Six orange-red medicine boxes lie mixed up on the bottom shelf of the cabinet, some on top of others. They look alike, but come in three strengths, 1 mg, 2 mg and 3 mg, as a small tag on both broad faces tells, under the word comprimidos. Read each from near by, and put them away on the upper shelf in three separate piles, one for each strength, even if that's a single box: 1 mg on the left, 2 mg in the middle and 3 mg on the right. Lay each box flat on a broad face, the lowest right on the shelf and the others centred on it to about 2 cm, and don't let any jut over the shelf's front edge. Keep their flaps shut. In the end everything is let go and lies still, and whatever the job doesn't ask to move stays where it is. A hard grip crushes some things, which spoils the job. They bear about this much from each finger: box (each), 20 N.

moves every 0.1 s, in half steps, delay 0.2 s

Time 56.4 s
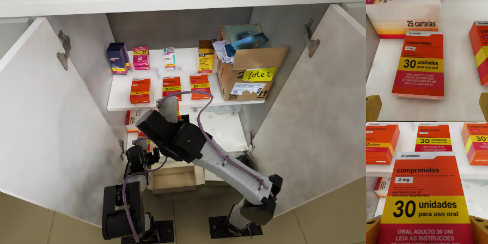C555 R484638352492552585599498510072 L450721363492555583599499511093

R517490491504506498500 L497486508508504503500
R517488493504506498500 L497486506506504503500
R517488493506506499500 L498488504504502502500
R515488493506506499500 L498490504
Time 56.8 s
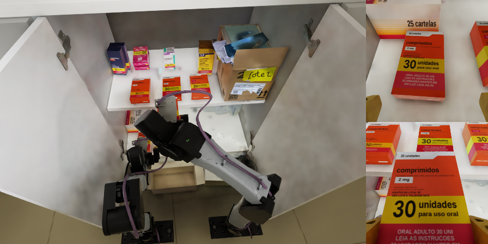C555 R483638352492552585599498511072 L449721364492554584599498511093

R515488493504506500500 L500490504
R512492495 L500490504
R510492497 L500490504
R506492497 L500490504
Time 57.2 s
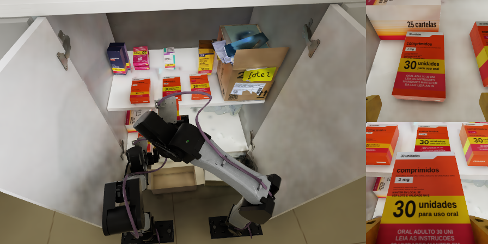C555 R484637351494551586600496509072 L449721364492553584600499510093

R504492496 L500490504
R502492498 L500492504
R502494498 L498492504
R502496498 L500494502
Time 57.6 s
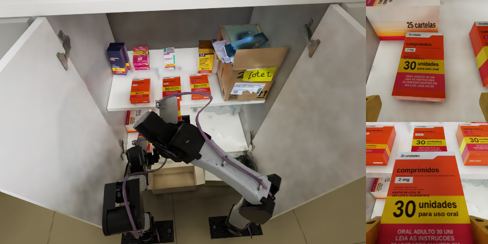C555 R485637351496551586600496507072 L449721364492553584600499509093

L500496502
L500496502
R498502502
R496504502
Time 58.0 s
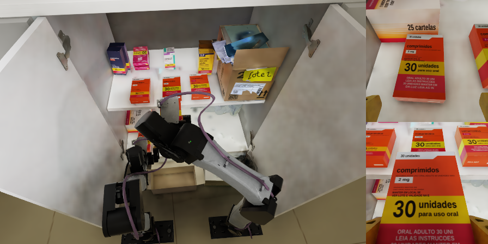C555 R486636351495550586600497507072 L449720364492552585600499509093

R496504502
R496504502
R498504502
R498504502
R498504502
R496504502
R498502500
R496504526 L495512514
R496506548 L492524527
R493508576 L488536541
R488510591 L486544543
R480508589 L488538543
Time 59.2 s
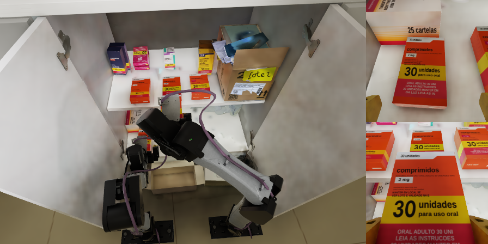C555 R487636354496550587600498506072 L448721367492553585600499510093

R476504588500492500500 L491530535
R476500588502492500500 L493526530506500503500
R478500592502492502500 L494526522
R480504595502492502500 L496528518504500502495
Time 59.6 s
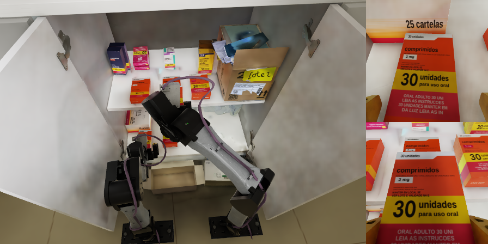C555 R487638369498551586600497504072 L447728373492554584599499510093

R482506595500492502500 L497528514502500502495
R482506589500492502500 L497526510502500502495
R481516575502492500500 L497518506502500502495
R483532561500492500500 L500514502502500500495
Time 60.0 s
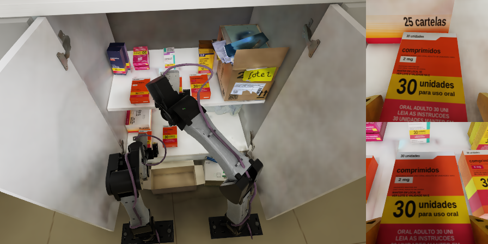C555 R486639383498551586600497504072 L446731376492553585599499510089

R482538541500492500500 L500510500500500500495
R483542531500494500500 L500512498500500500495
R486536523 L500514496498500500495
R489520515 L501516494496500500495
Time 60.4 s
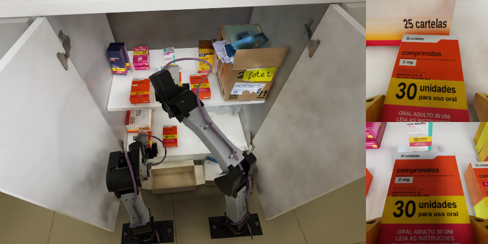C555 R485642391497550586600497505072 L446732377492551586599499510082

R493514509 L501516494496500500495
R495514508 L501512494498500500495
R495514506 L500508496498500500496
R497514506 L500504496
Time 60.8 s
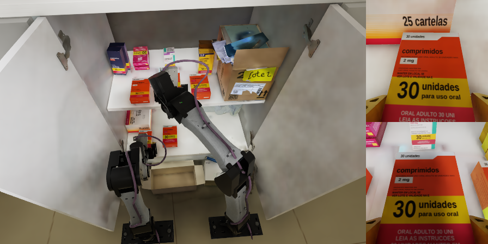C555 R484644393496549587600498506072 L446733377492551585599499510075

R497514506496496500518 L500502496
R498514504496498498518 L500502496
R498510502496498498511 L500502496
R498508500 L500502496
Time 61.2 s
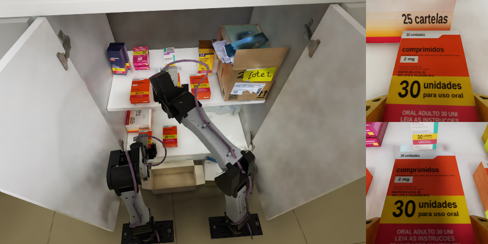C555 R484644393495550587600498507083 L446733377492552585599499510072

R498508500 L500502496
R498506500 L500502496
R500506500
hold
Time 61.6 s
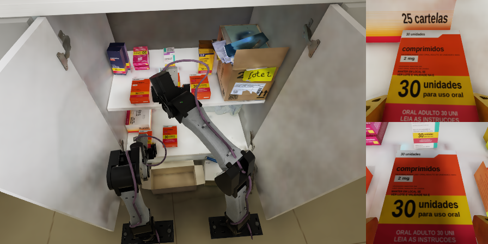C555 R484645393494550586600498508089 L446733376492552585599499510072

R501482494
R501462488
R503450462 L500500500500500500495
R507448438 L500500500500500500495
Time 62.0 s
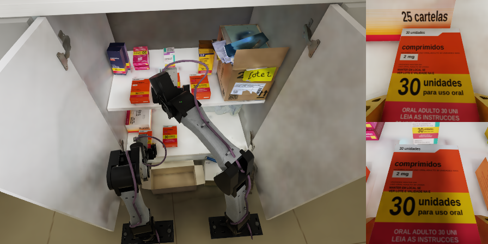C555 R484646393495552585600496508089 L446734376492552585599499510072

R510466413 L500488498500500500495
R515464395504502504500 L500478496500500500508
R526462390507506507500 L501468494
R527460424509508509500 L500470498
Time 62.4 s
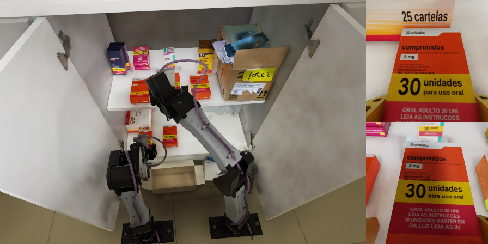C555 R482644386494554584599494510089 L446733376492552585599499510071

R534476435509510509506 L501458490
R540500435507510507506 L502450478
R543516423506510505500 L503436468
R545514440509508509500 L503424462
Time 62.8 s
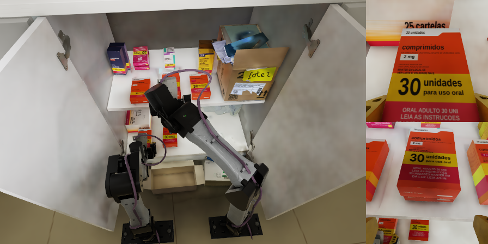C555 R485642373494553584599495511092 L446729374492552585599499510071

R551514464513510513500 L506428456
R558526485513510513500 L508436449494502499500
R543514496513508513500 L508462457490502499500
R542514504513508513500 L508468455488502497500
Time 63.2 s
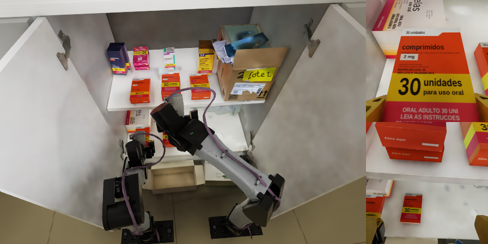C555 R491651363495556583599492511094 L446714370491548587599500511071

R540516503515506513500 L508468451486502497500
R546532502513504511500 L509448447490502497500
R536518501511500511500 L507448460
R530516505513500513500 L509440465
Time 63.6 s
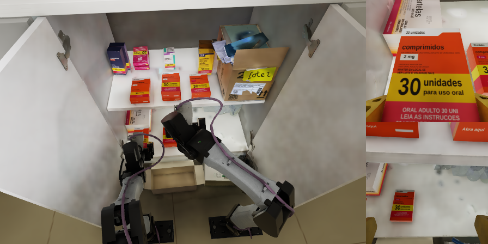C555 R499660363498555584599493507094 L447706362491550586599500510071

R528522504513498513500 L511436467494502497500
R536538503511498511500 L511422461
R526524502509498509500 L509430471
R511524507511498511500 L513430471
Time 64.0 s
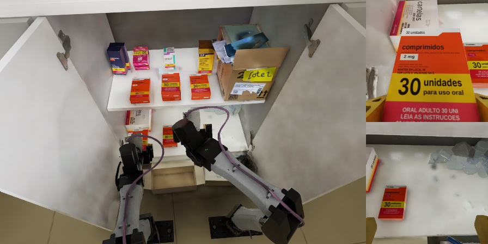C555 R506670362499554584600493506094 L448698356491551585599500510071

R499530510513498511500 L517434471494502499500
R501548510513498511500 L521420470
R501532510511500509500 L516426477
R484524517513500511500 L522424480
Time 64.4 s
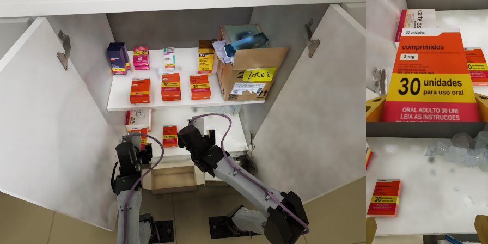C555 R509680362498555584600494506094 L450687352492552585600500510071

R466522521515500511500 L524426482
R456544522511500509500 L527414484
R465538515509502507500 L517424487
R458528516511504509500 L517428491500494496500
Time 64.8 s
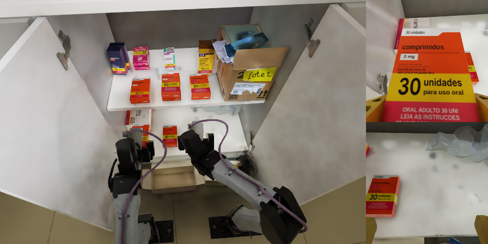C555 R508689364498554584600494506094 L454676349494552585600501507071

R452520520513506511500 L521432494496494496500
R440530523513506511500 L530416499
R452522516511506511500 L520424498
R452514518513508511500 L516428497500492498500
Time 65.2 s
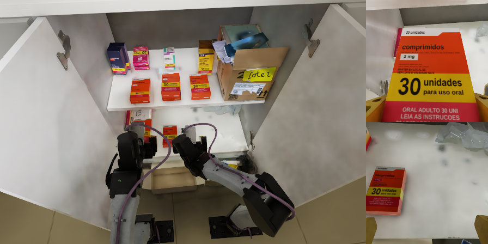C555 R501699366497555583599493509094 L458664348495551586600501505071

R448508524515510513500 L519430494498492498500
R437520527515508511500 L524412496500492498500
R448510524513508513500 L520426498502494498500
R452502522513508513500 L512436495500492498500
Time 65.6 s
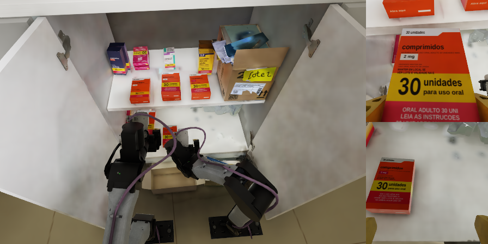C555 R493708367497555583599492509094 L463653349496552585600501504071

R454492522515508515500 L510448495498490498500
R452494524515508513500 L512444497498492498500
R458500516513508511500 L512446495500492498500
R467498515511508511500 L506454495500492498500
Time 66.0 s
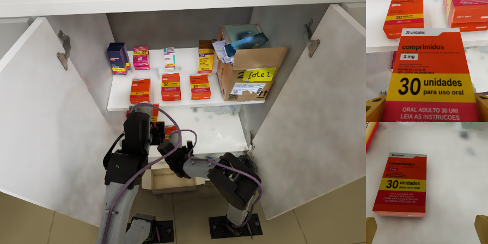C555 R487714369497555584599493508094 L467643349496552585600501504071

R477486512511508511500 L501470494500492498500
R479482514511506511500 L500476496500492498500
R479482512511506509500 L500476496502494498500
R477486512509506509500 L504470498502496498500
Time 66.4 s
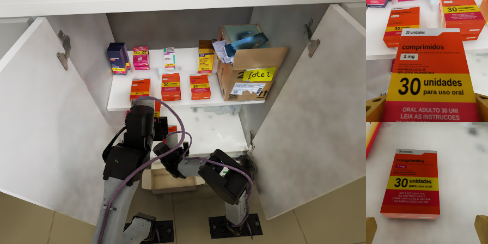C555 R483718370497554584599493508094 L469637349495553585600501505071

R477490508509506507500 L504466498504494498500
R479490508507506507500 L504466498504494498500
R479490508509506507500 L504470498504494498500
R483486509509506509500 L500476498504494496500
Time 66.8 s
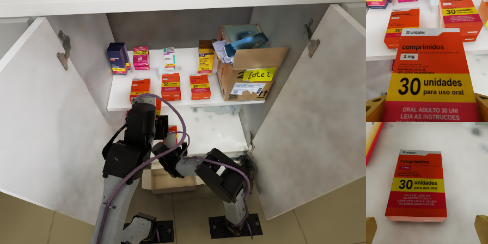C555 R481719371497554584600494507094 L470635349495553585600502505071

R487484507509506509500 L498480498504494496500
R489480507507506509500 L498484500502496496500
R491480507507506507500 L498482500504496498500
R492480505507506507500 L498482500504496498500
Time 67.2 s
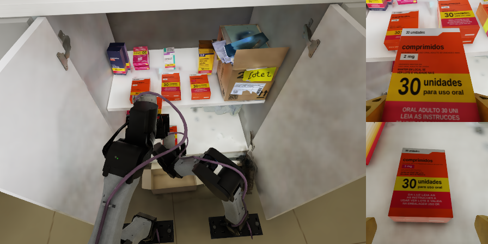C555 R480720371497553585600494507094 L471634349495553584600502505071

R494482505507504507500 L500484500504496498500
R494486503506504505500 L498486500504496498500
R496488504504502504500 L500492500
R498492502
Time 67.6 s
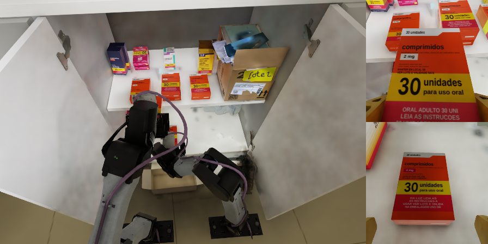C555 R479719372497552586600496506094 L471632349494552585600501506071

R498496500
hold
hold
hold
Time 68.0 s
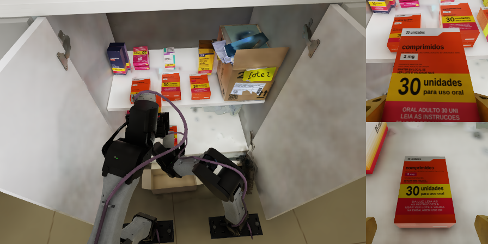C555 R478718372497551586600497505094 L470632349493552585600501508071

hold
L515500517
L527498532
L543500554500498500500
L550500567
L546496566504494498500
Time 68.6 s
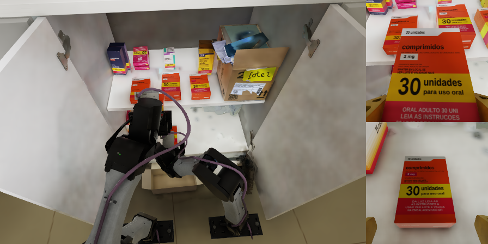C555 R478718372497551586600497505094 L473632352494553585600502506071

R499506510 L540492572506492497500
R498512520 L536488575508492497500
R498518528 L535486579508492497500
R497532538 L525492586506494497500
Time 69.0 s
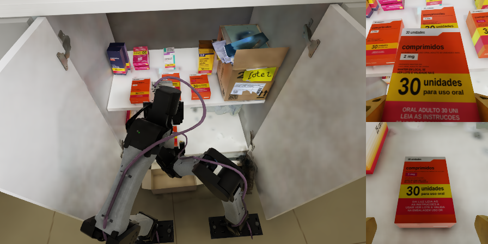C555 R478718372497550586600498505094 L482634362493555583600503507071

R498542546 L512498589506496497500
R498544546 L503500585506498497500
R497542540 L494504588
R495538532 L494502592
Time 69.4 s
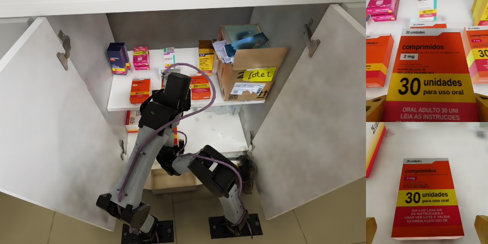C555 R478722377498550587600498504094 L487634375491554584600502510071

R494532526 L497502580504504498500
R496532522500496498495 L498514564504506500500
R498532520500496498495 L502528548502506500500
R501526516500498498495 L501530534504506500500
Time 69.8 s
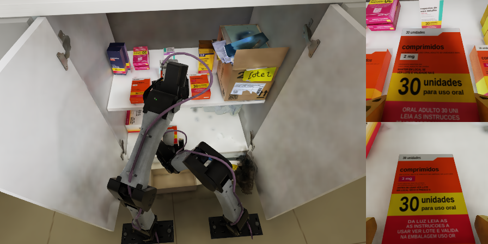C555 R477727381498550587600498504093 L485636388489553584599501512071

R501518512498498500495 L500536528
R501510510498498500495 L500528520
R501508510498498500495 L499508510
R503510510498498500495 L496510502
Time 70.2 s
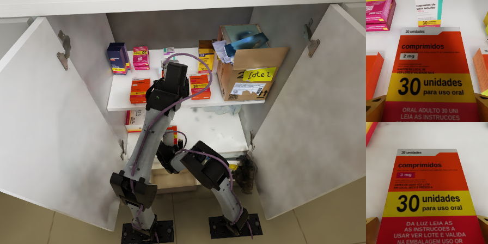C555 R477729382498550587600497504086 L486640393490552585599500512071

R503510508498498500495 L496510502
R501510506498498498495 L496510500
R500508502498498498495 L496510500
R498506500 L496510500496504502518
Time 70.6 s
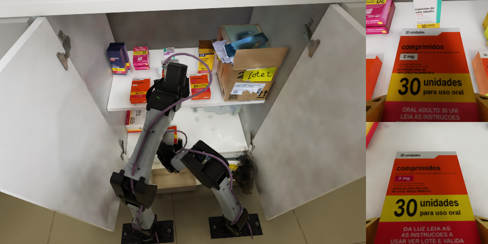C555 R477730383498550587600498504080 L486640394490551585599500511071

L496510498496502502518
L498506498496502502511
L500506498
L500502498
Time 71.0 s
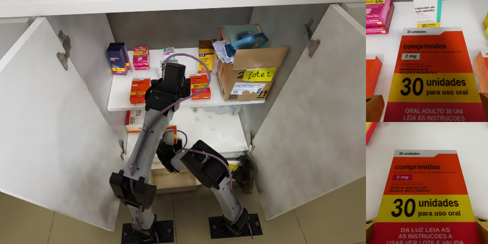C555 R477730383497550587600498505077 L485641394492552585600500510088

hold
hold
hold
R502486496498500500495 L501480494
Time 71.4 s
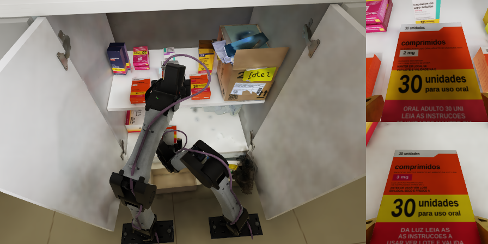C555 R477730383497550587600498505077 L485642394492553585600501509088

R503470492498500500495 L501464490
R504448472498500500495 L504454472
R506428450500500500508 L507462460
R509424447 L508484459
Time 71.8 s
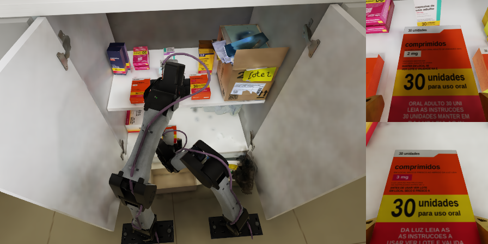C555 R477730383497550586600497505077 L485638392492552585600500509088

R513416441 L507488440
R523416442 L505482422
R537414441502506500500 L502480410504494498500
R534426453502508500500 L500482426506494497500
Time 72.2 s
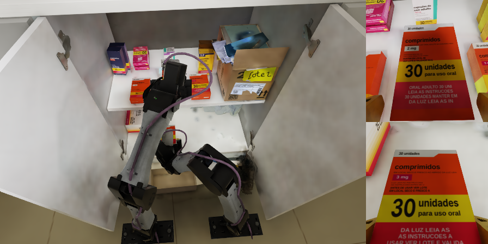C555 R477721376495551586600497508077 L486637387493554584600502507088

R534426453502508500500 L492488433506492497506
R539430449502508498500 L486500435502492498506
R543426440500506496500 L484504428502492498500
R541432449502506498500 L489496441502494498500
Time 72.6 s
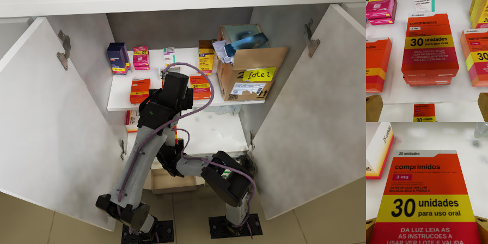C555 R479710370494551586600498508077 L486634374493553585600502507092

R540430451502506498500 L469496445504494496500
R544434452500508498500 L452500454502494498500
R549428444500508496500 L440510451
R542434453502508498500 L451502464
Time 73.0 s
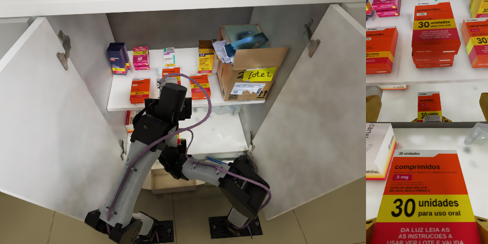C555 R482699364493551586600498509077 L484634364493552585600502507094

R543424462504508500500 L450502470
R545418466504508500500 L448508475500506500500
R547404464504506500500 L438514477500506500500
R541414469506506503500 L455508482502508500500
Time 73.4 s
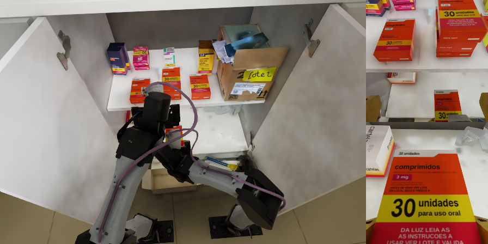C555 R487691358494552585600496509077 L474635358490552585599501511094

R544414474506506501500 L467498485504512498500
R552418476504506498500 L469496489504512498500
R556410477502506498500 L457500488504510498500
R552418480504506500500 L471500491504510498500
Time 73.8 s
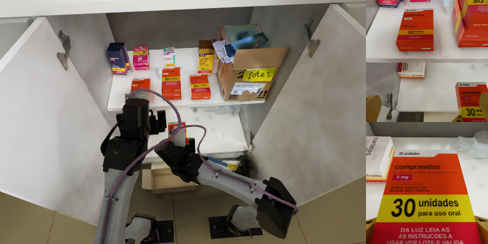C555 R491680354494552585600497509077 L463637353490553584599501512094

R553418487504504500500 L482498494506512499500
R561422491 L492494497506514501500
R565416494 L486496499506510501500
R553424491 L490494501506508501500
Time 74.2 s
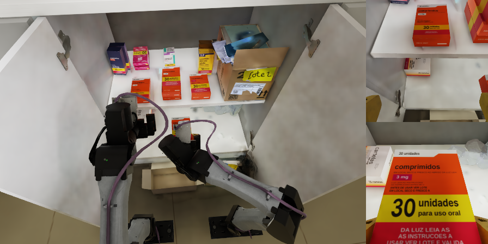C555 R495668353494551586600498508077 L455638351490554584599500511094

R551424486 L500494504506508501500
R553426487 L507492507506508501500
R557418489 L507492507506506499500
R549428488 L505492506506504499500
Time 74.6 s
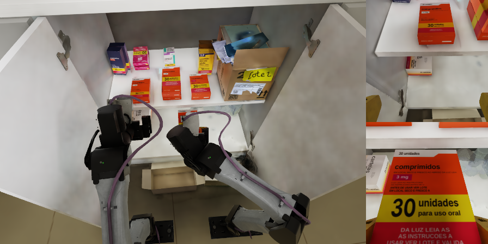C555 R502657354495550586600498506077 L453638350492554584600500509094

R548432484 L503492506
R546442484 L501492506
R545444486 L500494504
R539448485 L500496502
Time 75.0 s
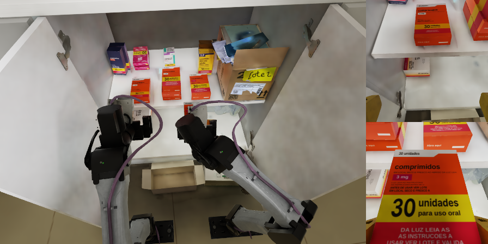C555 R508646354496550586600498506077 L454638350494553585600499507094

R531460485
R523474486
R521480490500496498500
R519482490
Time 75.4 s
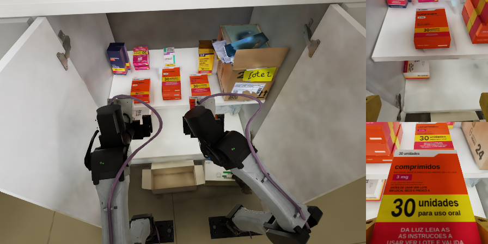C555 R512639354495550587600498506077 L454637350494551586600499507094

R519478492
R517472489
R517472491
R519474492
